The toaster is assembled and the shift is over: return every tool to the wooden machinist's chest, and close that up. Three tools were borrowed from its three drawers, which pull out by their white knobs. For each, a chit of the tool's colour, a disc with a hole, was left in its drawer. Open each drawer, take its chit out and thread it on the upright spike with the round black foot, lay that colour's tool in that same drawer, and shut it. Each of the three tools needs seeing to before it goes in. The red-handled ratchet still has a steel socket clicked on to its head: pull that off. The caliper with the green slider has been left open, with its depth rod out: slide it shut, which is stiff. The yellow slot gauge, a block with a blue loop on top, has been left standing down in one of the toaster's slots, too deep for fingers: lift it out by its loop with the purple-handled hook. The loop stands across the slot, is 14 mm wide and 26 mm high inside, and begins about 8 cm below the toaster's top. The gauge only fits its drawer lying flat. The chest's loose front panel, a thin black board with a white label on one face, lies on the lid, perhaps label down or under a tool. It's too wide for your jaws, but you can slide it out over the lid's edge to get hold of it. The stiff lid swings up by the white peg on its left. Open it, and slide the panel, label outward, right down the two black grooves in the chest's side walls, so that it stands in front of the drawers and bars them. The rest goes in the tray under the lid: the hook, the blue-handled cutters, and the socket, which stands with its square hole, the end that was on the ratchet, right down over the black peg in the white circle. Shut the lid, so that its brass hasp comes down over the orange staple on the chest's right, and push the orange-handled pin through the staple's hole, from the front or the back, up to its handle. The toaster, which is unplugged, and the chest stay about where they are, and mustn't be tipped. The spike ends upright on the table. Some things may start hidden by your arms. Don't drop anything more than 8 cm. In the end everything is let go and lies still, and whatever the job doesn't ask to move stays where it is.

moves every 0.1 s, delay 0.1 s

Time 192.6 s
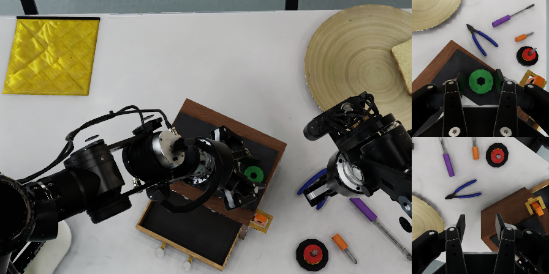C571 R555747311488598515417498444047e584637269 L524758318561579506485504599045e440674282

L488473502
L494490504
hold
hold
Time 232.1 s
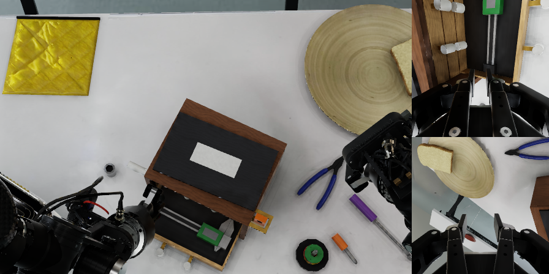C571 R570732330493575565427541445042e612651253 L479777309523588541534453581000e435667281

L498503483493486489500
L498504482493486488500
L498504481493486489500
L498505481493486489500
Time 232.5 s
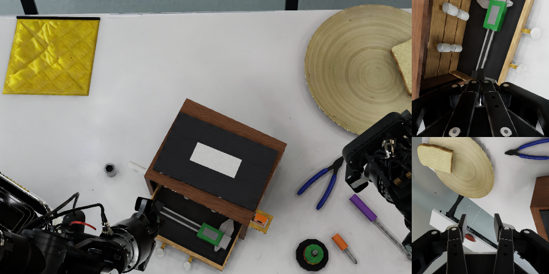C571 R570732330493575565427541445042e612651253 L480778303530587540512455589000e428671279

L499506481493486489500
L497508481493485490500e475524483
L497508480493485490500e474526480
L490512477492484490500
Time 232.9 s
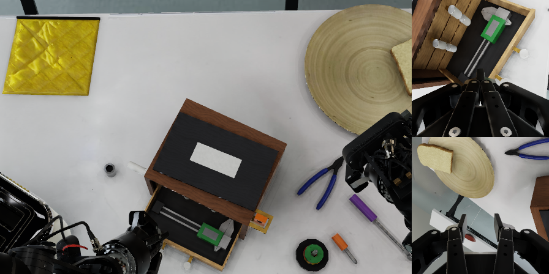C571 R570732330493575565427541445042e612651253 L482779296536584540487462592000e420678274

L492511478492484490500
L492511481493485491500
L492511482493485491500e480523473
L490513483493484491500e479524470
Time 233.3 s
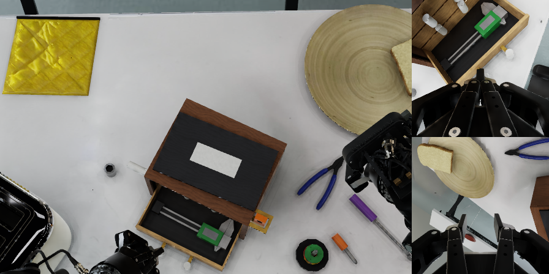C571 R570732330493575565427541445042e612651253 L482782290541581542462473589000e413686267

L485519478492484492500
L488516484493483492500
L490514488493483492500
L492513489494484492500e490519472
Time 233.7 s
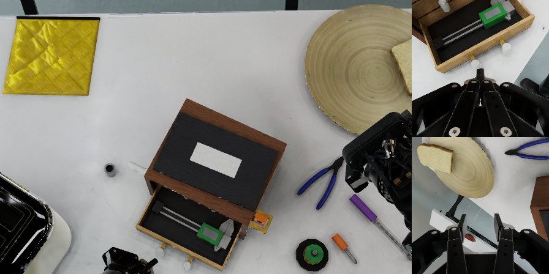C571 R570732330493575565427541445042e612651253 L479786284542579544440488579000e408693257

L493512491494484492500e490520469
L496515492493486494500
L502511504495489495500
L512505519498494496500
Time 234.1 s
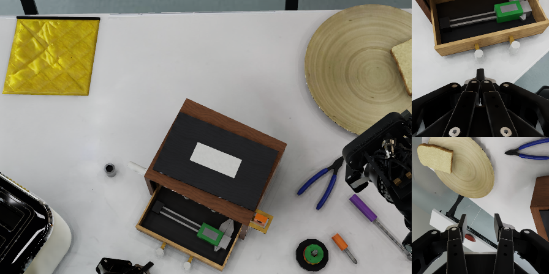C571 R570732330493575565427541445042e612651253 L479790284540578548423500564000e406700249

L516504526e512512503
L513501520e509511500
L512503515
L515504522
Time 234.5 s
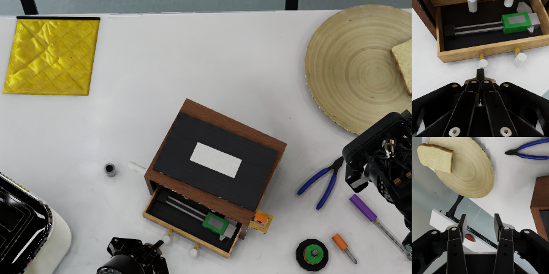C571 R570732330493575565427541445042e612651253 L484791293540578548421502561000e411703251

L516499526
L515498522
L513500520e512508504
L512499519e511508502
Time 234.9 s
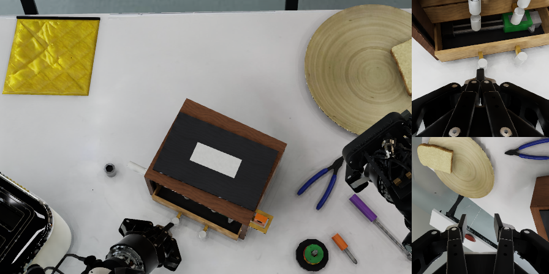C571 R570732330493575565427541445042e612651253 L489790305540577549421502562000e415705255

L509503510
L508502507
L507500509
L506500507
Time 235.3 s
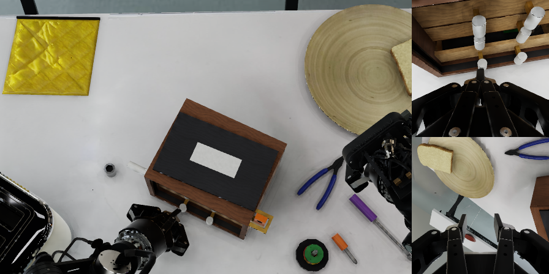C571 R570732330493575565427541445042e612651253 L491791309540577549421502562000e419706257

L505499506
L505499505
L505500506e505505498
L505500506e505506497
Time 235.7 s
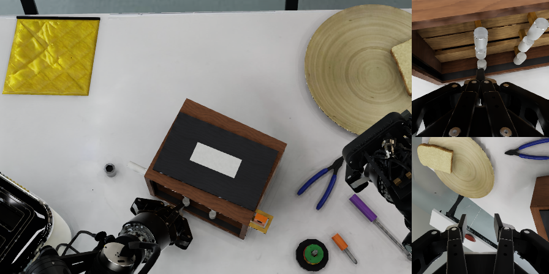C571 R570732330493575565427541445042e612651253 L493791312540577549421502562000e420707258

L503503500
L502502499
L502500500
hold
